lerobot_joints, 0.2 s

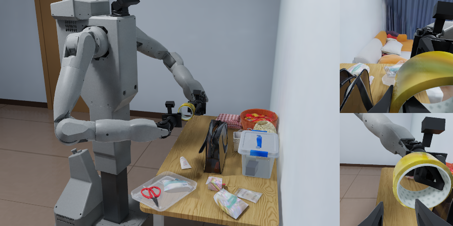R joints -8 -38 37 103 -31 9 57, 408 15 257, -9 100 0, 99 9 10, 38. L joints 30 59 -65 -101 56 -21 39, 477 81 260, 16 -99 -1, -99 -16 1, 11. Torso joints -227. Base. Head 0 57. Camera 1082 -1594 907, -38 86 -34, 91 41 0
{"right_j1.pos": -8.3, "right_j2.pos": -38.1, "right_j3.pos": 37.3, "right_j4.pos": 103.3, "right_j5.pos": -31.4, "right_j6.pos": 8.8, "right_j7.pos": 57.4, "right_grip.pos": 42, "left_j1.pos": 30.3, "left_j2.pos": 58.7, "left_j3.pos": -65.0, "left_j4.pos": -100.9, "left_j5.pos": 55.6, "left_j6.pos": -20.5, "left_j7.pos": 38.8, "left_grip.pos": 12, "t1.pos": -227.4, "forward.pos": 0.0, "left.pos": 0.0, "turn_left.pos": 0.0, "pan.pos": 0.0, "tilt.pos": 57.0}

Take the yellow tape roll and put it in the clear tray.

{"right_j1.pos": -8.1, "right_j2.pos": -37.1, "right_j3.pos": 37.9, "right_j4.pos": 103.7, "right_j5.pos": -29.7, "right_j6.pos": 8.9, "right_j7.pos": 56.3, "right_grip.pos": 43, "left_j1.pos": 30.3, "left_j2.pos": 58.7, "left_j3.pos": -65.0, "left_j4.pos": -100.9, "left_j5.pos": 55.7, "left_j6.pos": -20.5, "left_j7.pos": 38.8, "left_grip.pos": 0, "t1.pos": -227.4, "forward.pos": 0.0, "left.pos": 0.0, "turn_left.pos": 0.0, "pan.pos": 0.0, "tilt.pos": 56.9}
